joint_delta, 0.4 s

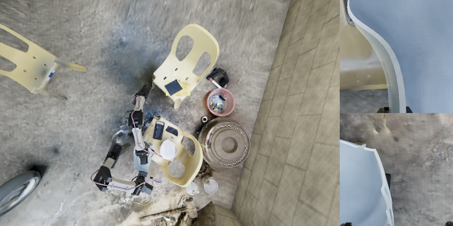R joints -3 101 69 -61 0 -12, 296 -305 170, -5 0 -100, 15 -99 -1, 50. L joints -60 131 103 -62 8 -50, 201 -103 128, -12 -8 -99, -16 -98 10, 6. Camera 309 198 1494, -2 4 -100, 90 43 0

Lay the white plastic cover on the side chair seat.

R552484570402495622501 L505470465509498503494
